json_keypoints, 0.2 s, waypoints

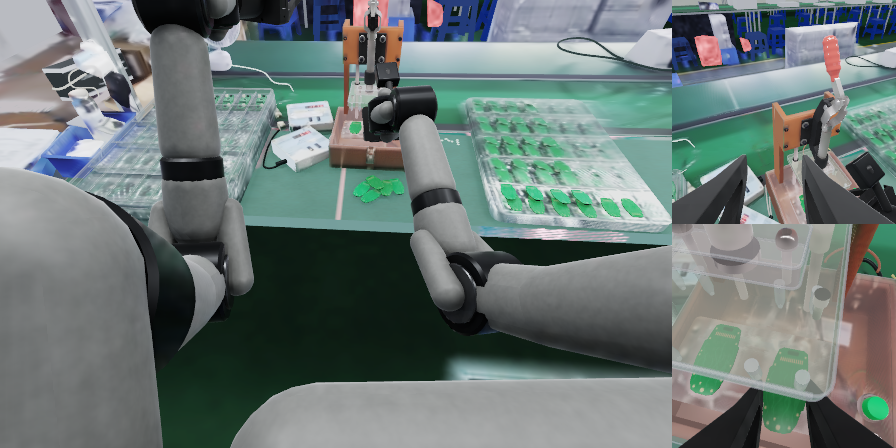R 726 -31 96, 80 9 -59, 11 -99 0, 27. L 674 134 362, 86 -48 -17, -49 -87 0, 34. Base. Camera 63 60 484, 69 1 -72, -1 -100 -3
{"right": {"points": [629.6, -41.9, 166.6, 723.3, -8.1, 95.8, 728.2, -54.4, 95.5]}, "left": {"points": [570.9, 191.8, 382.8, 660.8, 110.4, 361.8, 687.3, 158.0, 361.9]}, "base": [0.0, 0.0, 0.000]}

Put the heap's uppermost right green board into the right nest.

{"right": {"points": [634.9, -41.6, 166.1, 729.1, -12.8, 95.2, 733.0, -49.1, 95.0]}, "left": {"points": [570.5, 191.2, 382.7, 661.0, 110.6, 361.7, 687.3, 158.5, 361.8]}}
